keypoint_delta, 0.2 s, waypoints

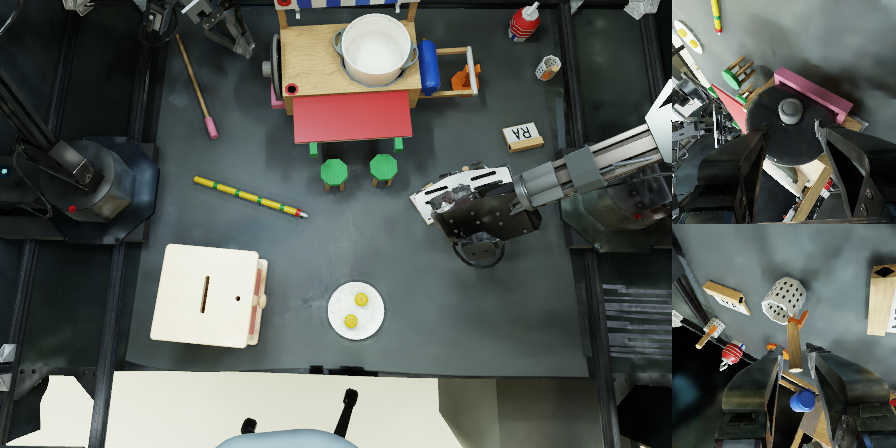R 226 748 268, 34 76 56, -86 49 -14, 19. L -160 691 477, 53 66 -53, -3 64 77, 39. Camera 818, -1 97 22, 100 1 0

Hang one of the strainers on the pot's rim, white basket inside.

R500500500484509497516491503 L500500500500503504500497497
